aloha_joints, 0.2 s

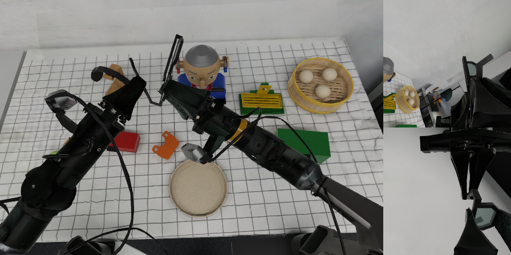R joints 43 81 -63 -29 -46 -74, 259 45 487, 36 81 47, -44 -29 85, 31. L joints -34 54 -61 -98 6 38, 268 100 496, 76 -63 17, -44 -30 85, 7. Camera 4 3 857, 44 1 -90, -3 -100 -3
[-0.590, 0.946, -1.062, -1.706, 0.098, 0.671, 0.07, 0.752, 1.408, -1.102, -0.511, -0.807, -1.299, 0.31]

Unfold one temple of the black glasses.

[-0.584, 0.935, -1.061, -1.684, 0.103, 0.643, 0.05, 0.759, 1.391, -1.095, -0.496, -0.792, -1.321, 0.20]
